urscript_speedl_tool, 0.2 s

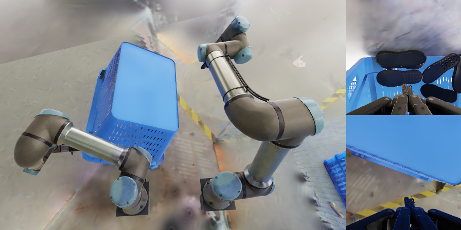R 168 778 794, -39 91 12, -29 -25 92, 1. L -548 1245 522, 89 38 25, -24 -8 97, 1. Camera 1458, -1 85 52, 100 1 0

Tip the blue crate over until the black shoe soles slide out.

speedl(in_tool([0.000, 0.000, 0.000, 0.00, 0.00, 0.00]), a=5) # right
rq_move(255) # right
speedl(in_tool([-0.004, -0.001, 0.012, 0.00, 0.00, 0.00]), a=5) # left
rq_move(249) # left
